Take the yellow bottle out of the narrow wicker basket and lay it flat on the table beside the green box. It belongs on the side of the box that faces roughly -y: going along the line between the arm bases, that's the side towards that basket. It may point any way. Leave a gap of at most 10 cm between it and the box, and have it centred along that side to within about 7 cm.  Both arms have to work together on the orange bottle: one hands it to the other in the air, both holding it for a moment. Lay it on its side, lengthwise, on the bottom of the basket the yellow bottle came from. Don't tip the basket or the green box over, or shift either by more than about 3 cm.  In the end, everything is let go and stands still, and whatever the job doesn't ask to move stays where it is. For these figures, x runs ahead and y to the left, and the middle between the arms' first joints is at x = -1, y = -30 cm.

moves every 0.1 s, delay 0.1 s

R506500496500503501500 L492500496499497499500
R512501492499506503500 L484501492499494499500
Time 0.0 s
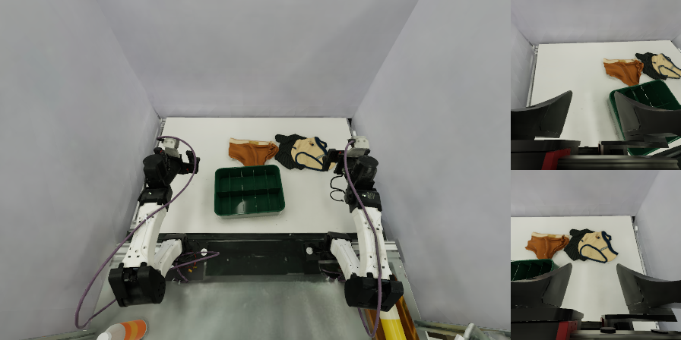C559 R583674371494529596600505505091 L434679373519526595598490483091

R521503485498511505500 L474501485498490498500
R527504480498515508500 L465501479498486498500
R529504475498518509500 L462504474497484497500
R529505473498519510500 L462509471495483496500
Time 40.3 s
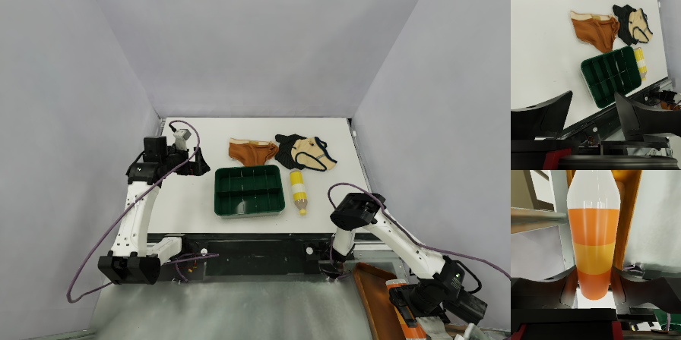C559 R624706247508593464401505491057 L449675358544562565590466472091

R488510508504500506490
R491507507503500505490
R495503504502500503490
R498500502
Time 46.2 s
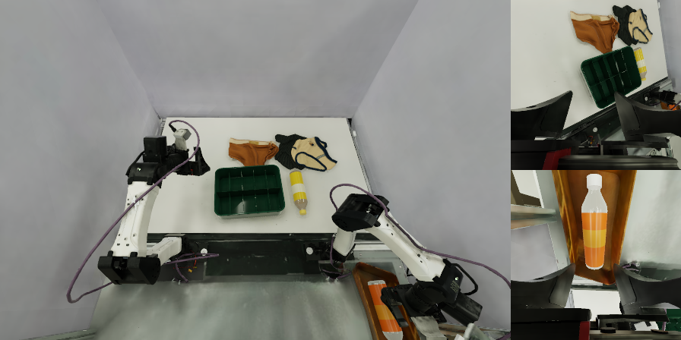C559 R621709248502594467400499491078 L449675358544562565590466471091

R498488502
R500488500
R501488499
R502489499
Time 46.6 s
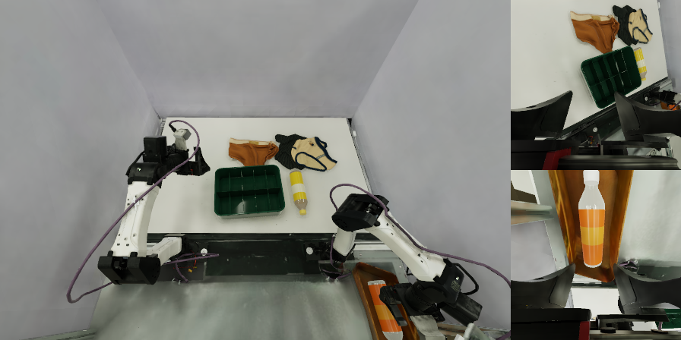C559 R620709249500595468400497491078 L449675358544562565590466471091

R501493500
R500497500
hold
hold
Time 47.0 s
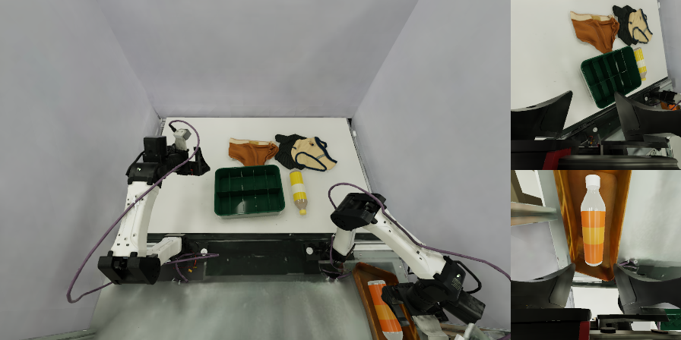C559 R621706249502594466400499491078 L449675358544562565590466471091

hold
hold
hold
hold
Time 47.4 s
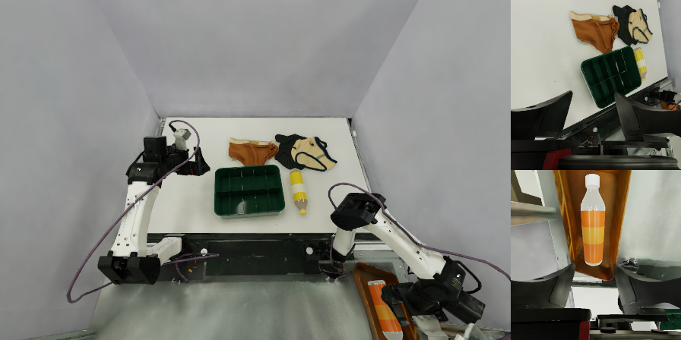C559 R620706249502594466400499491078 L449675358544562565590466471091

hold
hold
hold
hold
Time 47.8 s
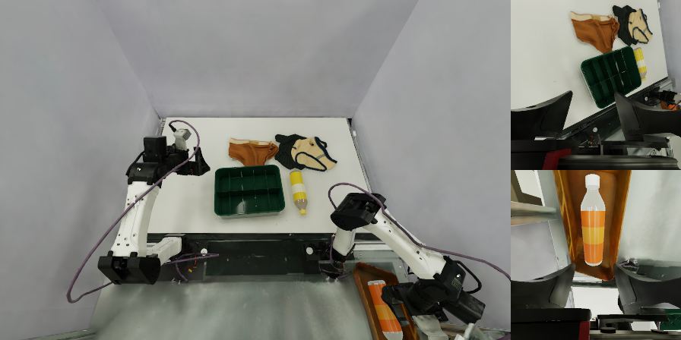C559 R620706249502594466400499491078 L449675358544562565590466471091

hold
hold
hold
hold
